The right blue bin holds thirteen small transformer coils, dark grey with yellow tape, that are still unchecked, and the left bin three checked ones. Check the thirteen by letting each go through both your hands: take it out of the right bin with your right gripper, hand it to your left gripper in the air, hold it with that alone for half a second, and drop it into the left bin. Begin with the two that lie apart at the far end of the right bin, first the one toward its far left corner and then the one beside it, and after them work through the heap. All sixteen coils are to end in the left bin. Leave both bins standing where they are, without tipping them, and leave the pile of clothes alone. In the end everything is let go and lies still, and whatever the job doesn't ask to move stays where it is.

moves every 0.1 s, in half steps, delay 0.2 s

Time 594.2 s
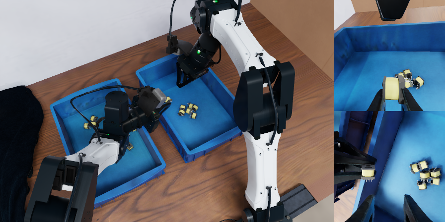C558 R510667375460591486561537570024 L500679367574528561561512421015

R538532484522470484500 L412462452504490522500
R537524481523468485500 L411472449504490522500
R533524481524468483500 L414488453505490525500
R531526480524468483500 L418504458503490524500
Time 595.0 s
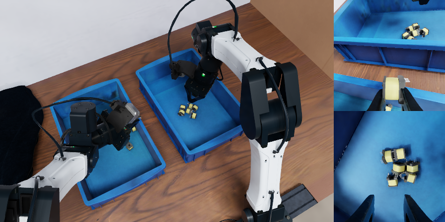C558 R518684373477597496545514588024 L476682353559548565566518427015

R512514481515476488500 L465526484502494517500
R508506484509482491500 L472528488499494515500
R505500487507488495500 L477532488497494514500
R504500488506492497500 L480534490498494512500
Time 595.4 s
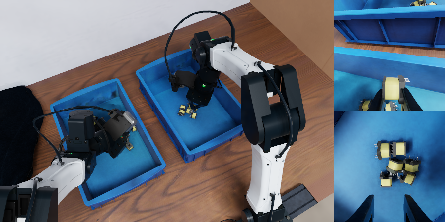C558 R520690372483599501534505594024 L472688350552555566567523429015

R502502488504494497500 L487540486496496512500
R500498487504494497500 L491542486494496511500
R499498488504494500500 L493536487495498509500
R500500487503494499500 L493530487498498508500
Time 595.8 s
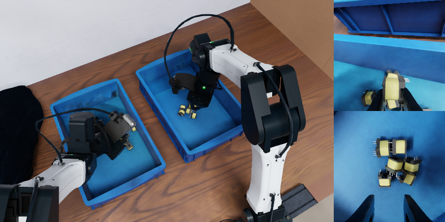C558 R521692372484599502533503594024 L470692350546558567568526431015

R501500485503494499500 L498528487498500508500
R500500487 L498530486496500507500
R500500487 L500524487496500507500
R500496487 L500518487
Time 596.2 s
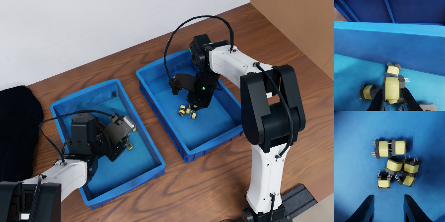C558 R521693372484599502532503595024 L468695350543560567568527432015

R500496487 L500514487
R500496487 L500512487
R500496487 L500512487
R500492491 L500512487
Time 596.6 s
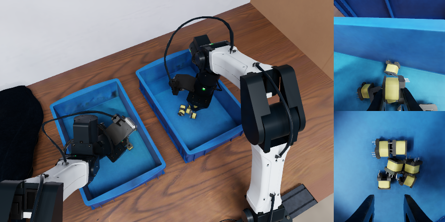C558 R521693372484599502532503595024 L469696350541561567569527433015

R499490497 L501508489
R500494500 L501504494
hold
hold
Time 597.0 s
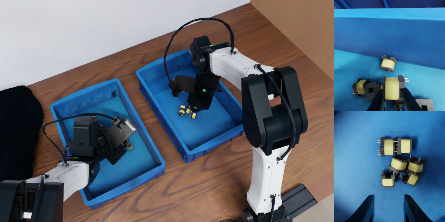C558 R521692371484599503530502595024 L468698349541563566568527432015

L500496500
L500496500
L500496500
L499494502
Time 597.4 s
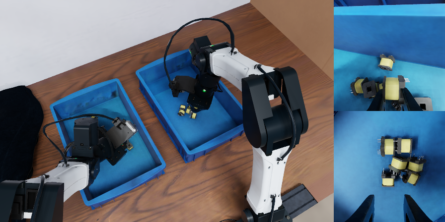C558 R521692370485599503530502595024 L468698349541563566568527432015

L499496502
L501496503
L499494502
L499496502
L499496502
L502496501
L502496501
L499496502
L499496502
L499496502
L502496501
R500524496 L502496501501500498518
R502542492496500498500 L499496502501500498518
R504552484493500496500 L500496500501500498510
R504542488493502496500
R505546491492502498500
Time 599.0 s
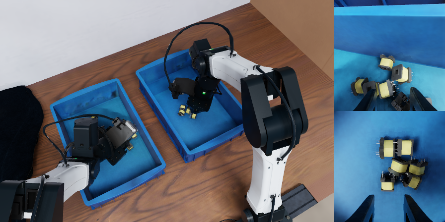C558 R521695370484599505530500596024 L468698349541563566568528432032

R504548493492502498500
R505550491492502498500
R506546489492502498500
R506542489492502498500
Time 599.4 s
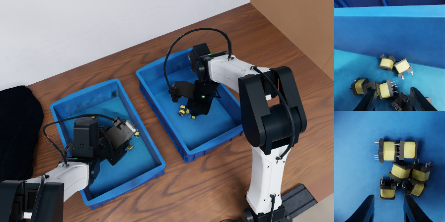C558 R521698370484599505529499596024 L468698349541562566568528432032

R505538491492502498500
R503528495492502498500
R501518498494502499500
R503514499
